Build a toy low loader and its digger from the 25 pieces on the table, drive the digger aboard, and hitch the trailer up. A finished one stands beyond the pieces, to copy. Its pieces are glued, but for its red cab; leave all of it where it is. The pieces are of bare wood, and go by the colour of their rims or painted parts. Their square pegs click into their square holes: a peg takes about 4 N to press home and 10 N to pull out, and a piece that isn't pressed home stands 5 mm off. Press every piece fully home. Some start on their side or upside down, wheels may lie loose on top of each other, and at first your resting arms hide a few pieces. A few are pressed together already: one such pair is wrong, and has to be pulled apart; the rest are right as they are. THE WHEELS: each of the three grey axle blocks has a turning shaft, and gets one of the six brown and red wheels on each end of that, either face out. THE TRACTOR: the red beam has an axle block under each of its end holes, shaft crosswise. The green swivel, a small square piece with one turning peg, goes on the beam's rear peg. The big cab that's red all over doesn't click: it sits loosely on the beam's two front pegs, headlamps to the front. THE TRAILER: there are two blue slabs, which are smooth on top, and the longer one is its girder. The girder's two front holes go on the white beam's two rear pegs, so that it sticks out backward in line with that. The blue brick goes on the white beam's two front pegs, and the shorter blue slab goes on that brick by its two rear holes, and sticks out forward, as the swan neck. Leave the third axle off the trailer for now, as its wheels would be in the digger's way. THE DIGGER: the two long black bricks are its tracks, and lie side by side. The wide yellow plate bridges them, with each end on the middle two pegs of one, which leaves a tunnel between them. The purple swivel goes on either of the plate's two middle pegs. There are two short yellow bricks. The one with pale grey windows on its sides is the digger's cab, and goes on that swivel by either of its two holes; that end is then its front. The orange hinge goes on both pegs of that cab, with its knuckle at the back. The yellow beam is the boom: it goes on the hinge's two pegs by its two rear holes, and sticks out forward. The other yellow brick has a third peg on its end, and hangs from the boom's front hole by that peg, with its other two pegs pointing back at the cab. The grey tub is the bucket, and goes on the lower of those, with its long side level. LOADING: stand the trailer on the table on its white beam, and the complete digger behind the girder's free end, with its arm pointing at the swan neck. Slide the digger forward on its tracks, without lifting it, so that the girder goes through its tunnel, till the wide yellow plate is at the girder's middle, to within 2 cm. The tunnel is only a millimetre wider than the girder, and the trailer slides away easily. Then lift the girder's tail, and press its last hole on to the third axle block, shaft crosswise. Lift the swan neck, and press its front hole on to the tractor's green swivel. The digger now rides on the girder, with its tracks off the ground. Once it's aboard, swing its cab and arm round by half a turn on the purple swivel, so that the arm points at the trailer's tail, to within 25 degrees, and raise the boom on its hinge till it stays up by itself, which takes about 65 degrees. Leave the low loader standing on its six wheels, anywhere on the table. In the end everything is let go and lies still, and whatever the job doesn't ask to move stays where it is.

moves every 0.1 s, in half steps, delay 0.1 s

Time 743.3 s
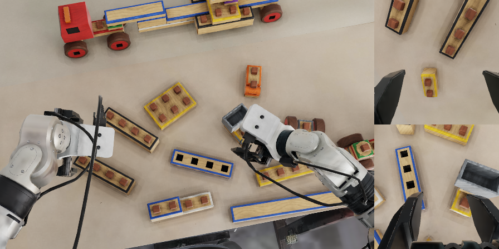C572 R529710316442575530548501588047e581674264 L451704308507599516494516401080e436651259

R510474521509504505500 L546490539500470478500
R508476519509504505500 L559492549501464472500
R508478517507504505500 L555490550501460472500
R508478517508504503500 L557494551501460472500
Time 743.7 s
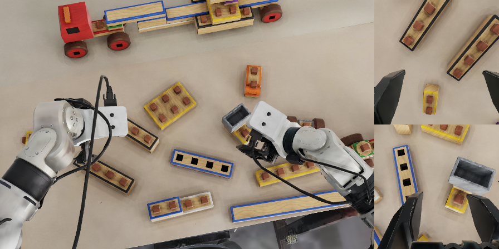C572 R529710316441575530547502588047e581673263 L461705315517597516513514402080e440652266

R508476517508504503500 L557498551501460472500
R508476517510504503500 L555508550503458470500
R508476519510504503500 L554516552503460470500
R508476519510506503500 L551528550503462474500
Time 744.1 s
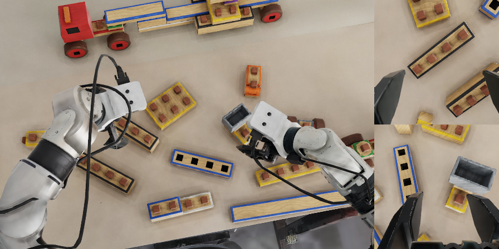C572 R530710316441575530547502588047e581673263 L472709323529594519537508407080e447657272

R508476519508506503500 L545532547503466476500
R506476517508504503500 L532528540502472480500
R506478517508504503500 L522522533504478486500
R506476519510504503500 L515518528505484491500
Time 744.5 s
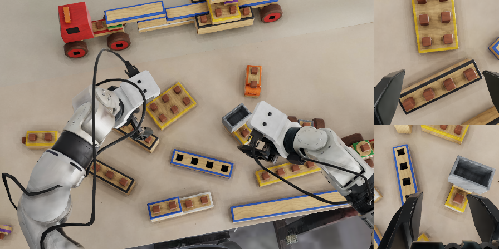C572 R530710316441575530547502588047e581673263 L480718328536590523552501415080e452664277

R506476519510504503500 L513516524505488493500
R506476519508504503500 L510512521505490493500
R506476519508506503500 L508506519507492495500
R506478517508506503500 L506504517506494497500
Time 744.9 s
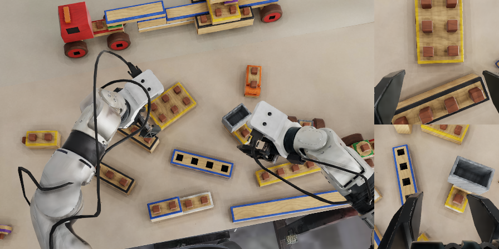C572 R530710316441575530547501588047e581673263 L482723330538589526558499418080e455668278

R504480515508504503500 L508502515504496496500
R504478517507504505500 L506500515504496496500
R504478517507504505500 L504500515504496496500
R504478517507504505500 L504500515504496496500
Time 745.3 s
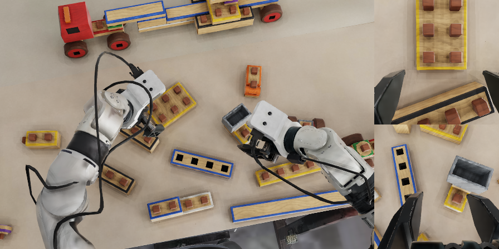C572 R530710316441575531547501588047e581673263 L484725331539588527560498420080e456670279

R504478517507504505500 L505496513
R504478517508504503500 L501490510
R504478515508504503500 L499488508
R504478515508504503500 L499488508
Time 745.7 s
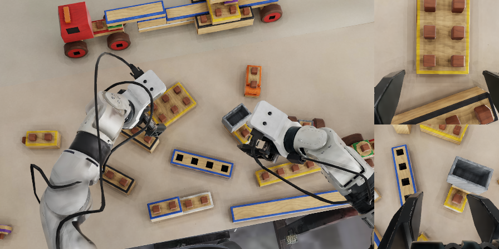C572 R530710316441575531547501588047e581673263 L484726332540587527561497420080e457671279

R504478517507504505500 L499488508
R504478515507504505500 L499488508
R504478517507504505500 L499488506
R504478517507504505500 L499488506
R506478517508504503500 L499488506
R504478517508504503500 L499490506
R504478517508504503500 L499490506
R504478517507504505500 L499490506
R504478517507504505500 L499490506
R504476517507504505500 L503494506
R504478517508504503500 L505500509
R504478517508504503500 L507504509
R504478517508504503500 L505508509504500500500
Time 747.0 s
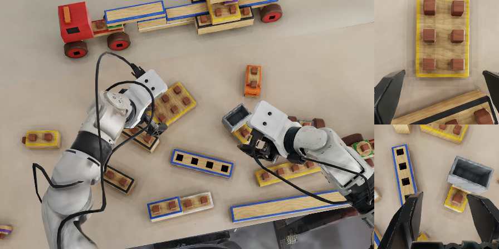C572 R530710316441575530547501588047e581673263 L486727333541587528560497420080e458671279

R504478517507504505500 L501506506
R504478517507504505500 L499500508
R504480515508504503500 L497494508
R503482510506502503500 L497492506
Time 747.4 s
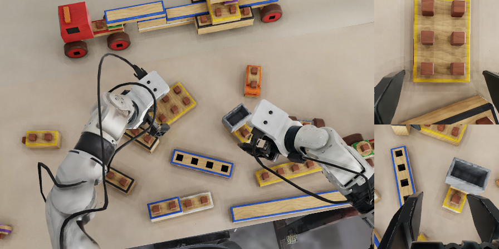C572 R530709317441574531548501588047e581673263 L486728333541587528561497421080e459672279

R503484510506502503500 L498494504
R505484511506504503500 L498494504
R505484513506504503500 L498494504
R505484511506502503500 L496494504
R505486511506502503500 L498494504
R505484511506502503500 L496494504
R505486511506504503500 L498494504
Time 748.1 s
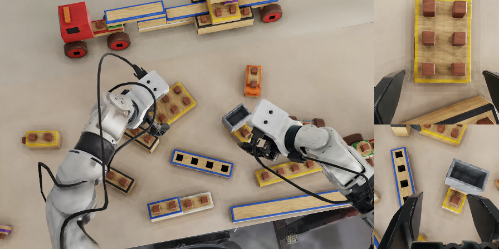C572 R530709317441574532547500588047e581673263 L486728333541586529561497421080e459672279

R505486511504504502500 L498494504
R505486511506504503500 L498494504
R505486511506504503500 L498494504
R505484511506502503500 L498494504
R503484510 L498494504
R503484510 L498494504
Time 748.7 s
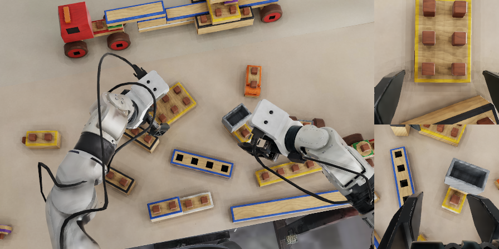C572 R530709317441574532548500588047e581673263 L486728333541586529561497421080e459673279

R505484511506504503500 L496498504
R505484511506504503500 L496502504504502502500
R505484511506504503500 L498506504
R503484510 L497510506
R503486508 L499510506
R503486508 L499510506
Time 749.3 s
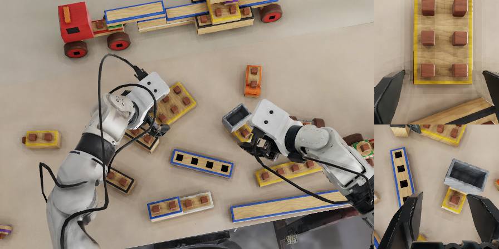C572 R530709317441574532548500588047e581673263 L487730333541586529560498420080e459674279

R503486508 L497508506
R503486508 L498508504
R503486508 L496504504502500502460
R505484509 L496500502502500502460
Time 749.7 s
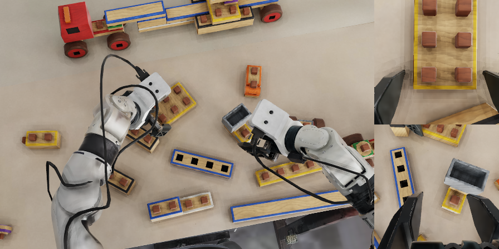C572 R530709317441574532548500588047e581673263 L487732334541586530561498420066e460675279

R503484508 L498498504502502502460
R503486508 L498498502500502502460
R503486508 L496498502500500502460
R503486508 L496498502502500504460
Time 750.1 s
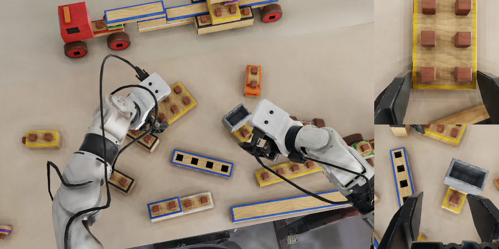C572 R530709317441574532548500588047e581673263 L487732334542586529560498420063e460675279

R503486508 L498490502
R503486508 L496482502
R503486508 L496456502
R503486508 L500434504
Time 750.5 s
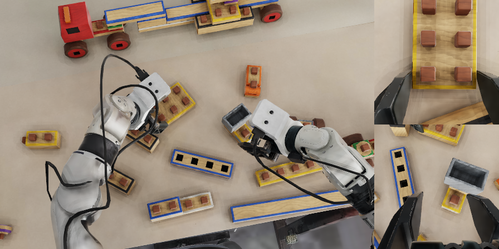C572 R530708317441574533548500588047e581673263 L486730334540587530561499421063e460673279

R501488508 L502448502
R501492506 L504474498
R502496504 L502490500
R502496502 L502490502
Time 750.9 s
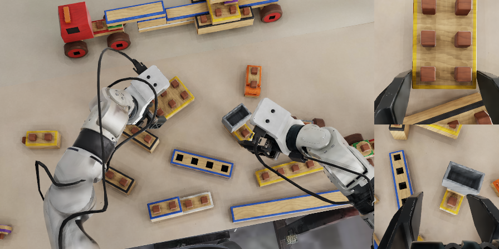C572 R530707318440573534548499587047e582673263 L486724334539587530561500421063e459670279

R502496502 L502490502
R502496502 L504490502
R502498502 L504490504
L502492504
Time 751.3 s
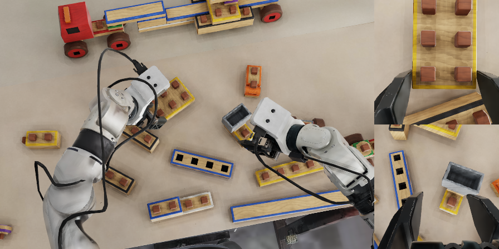C572 R530707318440573534549499587047e582673263 L486724334539587529561499420063e458669279

L502490504
L502490504
L502490504
L502490504
L502490504
L485448486502494498490
L472408467500488498490
L457398439500482498490
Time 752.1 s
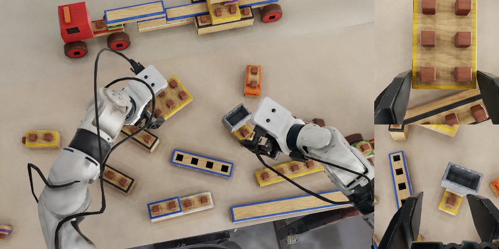C572 R530707318440572534549499587047e582673263 L481717332538587533565500424063e453666276

L459416417498480498490
L459450415498480498490
L469470420498484496490
L468486428498484496490
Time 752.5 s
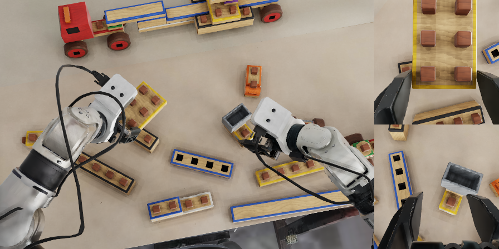C572 R530707318440572534549499587047e582673263 L471707319532587537576499435063e440660267

L481486452500490498490
L483498454502490498490
L473510451502486496490
L462516445502482496490
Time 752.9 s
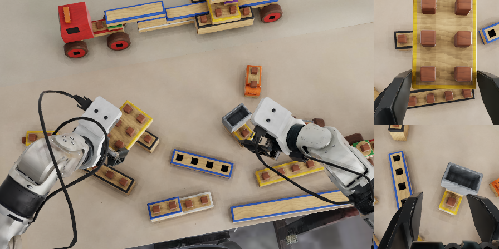C572 R530707318440572534549499587047e582673263 L464709308528588539582498443063e433660258

L484508462502490496490
L493514475504494496490
L494522483504496496490
L490526485502494498490
